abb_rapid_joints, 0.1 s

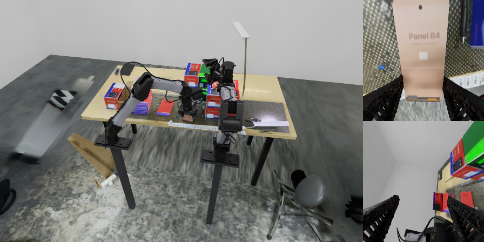R joints 6 62 49 15 -40 79, 342 -165 355, 70 71 1, 14 -13 -98, 94. L joints -58 133 110 -58 -7 -49, 272 -88 30, 17 -6 -98, -17 -99 3, 70. Camera -817 -261 976, 73 15 -66, 20 -98 0
T_ROB_R: MoveAbsJ [6.1,62.3,48.8,14.6,-39.9,79.4], vmax, fine, tool0;
T_ROB_R: g_MoveTo 93.6;
T_ROB_L: MoveAbsJ [-58.2,132.8,109.5,-58.5,-6.9,-48.6], vmax, fine, tool0;
T_ROB_L: g_MoveTo 70.0;

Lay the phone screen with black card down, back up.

T_ROB_R: MoveAbsJ [5.7,62.3,48.8,14.5,-40.2,79.9], vmax, fine, tool0;
T_ROB_R: g_MoveTo 93.9;
T_ROB_L: MoveAbsJ [-58.6,134.4,106.3,-57.8,-5.7,-48.7], vmax, fine, tool0;
T_ROB_L: g_MoveTo 59.6;
